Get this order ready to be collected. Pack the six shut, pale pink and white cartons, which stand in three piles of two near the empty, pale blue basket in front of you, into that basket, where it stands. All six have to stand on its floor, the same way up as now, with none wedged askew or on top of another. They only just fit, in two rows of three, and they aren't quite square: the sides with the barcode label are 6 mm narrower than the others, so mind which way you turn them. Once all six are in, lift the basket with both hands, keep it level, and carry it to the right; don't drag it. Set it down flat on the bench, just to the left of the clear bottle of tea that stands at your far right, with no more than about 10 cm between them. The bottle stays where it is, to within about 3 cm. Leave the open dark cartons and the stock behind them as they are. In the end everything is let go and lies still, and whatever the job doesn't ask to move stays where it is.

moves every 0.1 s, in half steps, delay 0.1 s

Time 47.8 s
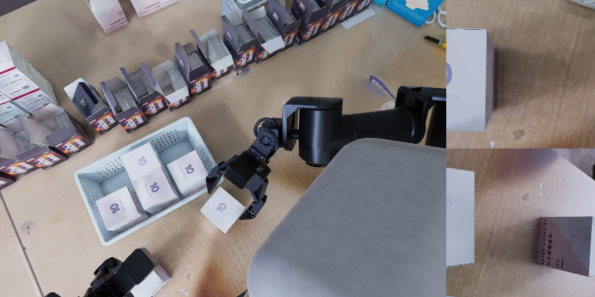C573 R497697268458574448423501563092e609637303 L450698228512598513571501430092e423590156

R495510492500500500480 L505516499498500499480
R499504495500500500480 L504506498498500499480
R499500497500500500483 L501502498498500499483
R501502498500500500489 L501502498498500499489
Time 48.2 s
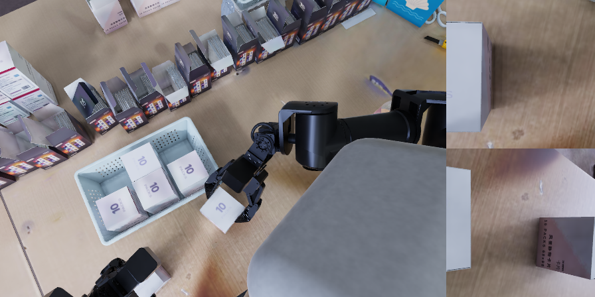C573 R497698267458574448422500563084e608638302 L451700228512598513571500430084e422591158

R501502498500500500490 L501502498498500499489
R501502498500500500490 L501502498500500500489
R501486498 L501490498
R501470498 L501476498498502499490
R498440499499506502490 L499456502500518500490
R496420502501512503490 L495442509502530501490
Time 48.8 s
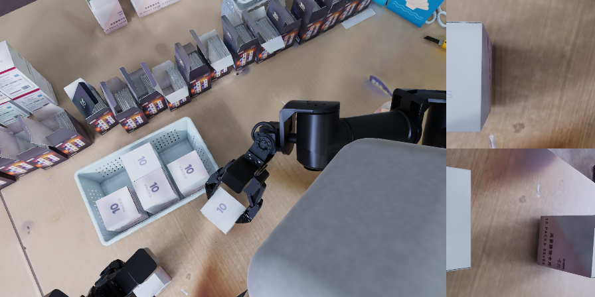C573 R497693267458575449424502565083e608638302 L451695228513598511567500426083e423590155

R494420503502524504490 L499440506500534500490
R492430502501534503490e506522471 L497442510500534500490
R491438499498538503490e496536460 L493444512502534501490
R488438500500538504490 L490446517502536501490
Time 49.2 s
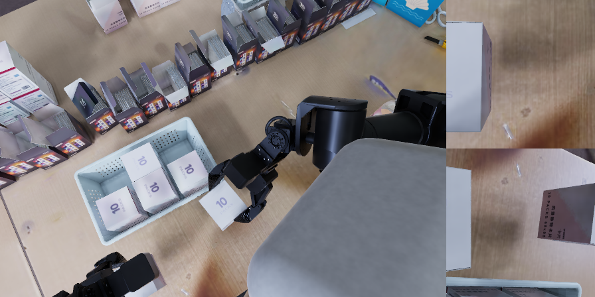C573 R496680269447575461441501581083e607640299 L451683230516598508545500411083e426587151

R488442505500538504490 L485450521500534500490e499482502
R484442507500538504490 L478452529502534501490e491486511
R484452516497534512490 L477456535502534501490
R488468509498518508490 L485476526501520503490
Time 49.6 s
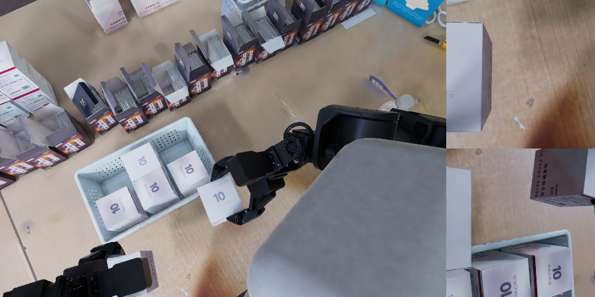C573 R494670272435572476465499594083e602647293 L448673235518598503520499402083e425585151

R498488499500510493490e475448585 L489492514501506503490
R492478509501522491490e451442603 L492482518500516500490
R484458535502540492490e445442602 L481470540500530500490
R482436550502554497490e449438598 L471466557503534502490
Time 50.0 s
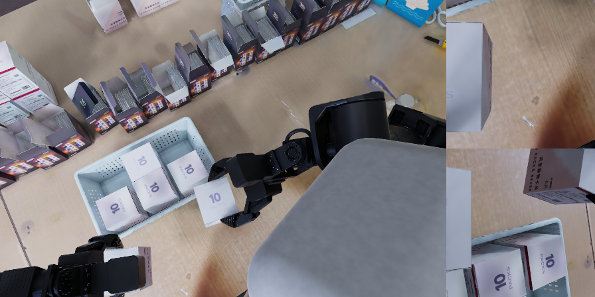C573 R492672271436574480470500595083e601646295 L447670238518598500507499400083e423586156

R474422564499564497490e456432597 L471472562503536502490
R475420583498574496490e459434589 L469476561502536501490
R474432599495582492490e459444573 L470480563502534501490
R476450611495586488490e455456557 L470482563502534501490
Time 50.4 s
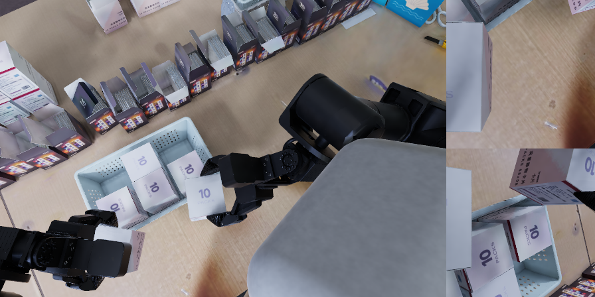C573 R485664275429570494490499600083e595641303 L441666249517598496481499402083e418588167

R478472612496584486490e452472539 L471488564501536498490
R478490601496574486490e450484522 L470490563501536498490
R473504573499556490490e451496508 L470494563500534500490
R469506549499542497490 L471494564502534501490
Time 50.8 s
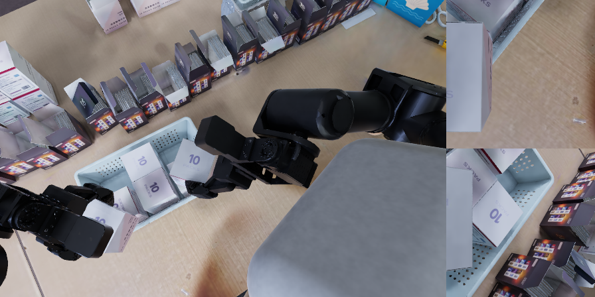C573 R479661294438574525538500592083e588637308 L435664260516598492456500410083e414591182

R467506543500538500490 L473498565502534501490
R467508543500540500490e463472527 L471500564500534500490
R468512542498540499490e463418571 L471504564500536500490
R472510551504536498490 L474506564500534500490
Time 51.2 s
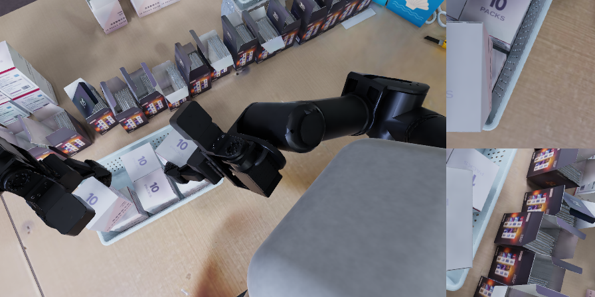C573 R472662303448575541564503577083e579633311 L430664272513598488433500425083e413593198

R484506535506520497490 L483504541500518500490
R488506528506516497490 L486504536500516500490
R484506528501520498490 L484504535500520500490
R482504531504520498490 L488504540501520498490
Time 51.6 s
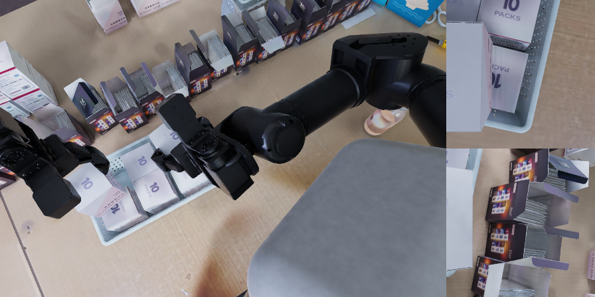C573 R468664309456575550576501565083e572618321 L426666280511598486422499437083e415594211

R487502522503514499490e464448514 L491502527501512498490e510478546
R492502518503510499490 L491502523500508500490e509472540
R492504518502512501490 L487500518499510502490
R492504514502512501490e470466503 L493500519499510502490
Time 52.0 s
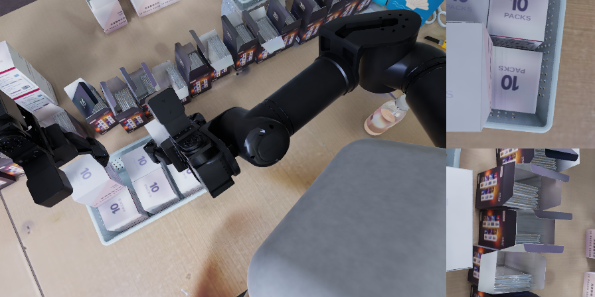C573 R466665314462574555583501556083e564608323 L424667284510598485417500445083e418592220

R494502510501508498490e473466503 L497500517500506500490
R493498512501506498490 L498500515500506500490
R493498512502508501490 L496500514500506500490e510480527
R494502510500508500490 L496500514500506500490e512478528
